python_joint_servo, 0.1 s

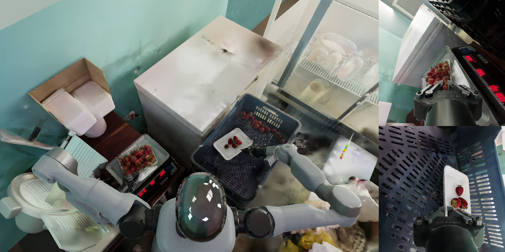R joints -149 -11 84 98 -8 31 -19, 464 -294 167, 37 61 -70, 58 44 68, 6. L joints 111 34 20 -135 -14 -7 -69, 290 313 193, 80 -31 -51, -59 -31 -74, 13. Camera -130 39 1449, 51 0 -86, 3 -100 2
right.servo_j([-2.606, -0.190, 1.474, 1.702, -0.145, 0.548, -0.331])
right.gripper.move(0.006)
left.servo_j([1.937, 0.585, 0.354, -2.356, -0.243, -0.120, -1.198])
left.gripper.move(0.013)

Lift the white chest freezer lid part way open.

right.servo_j([-2.591, -0.147, 1.487, 1.715, -0.153, 0.584, -0.304])
right.gripper.move(0.003)
left.gripper.move(0.014)
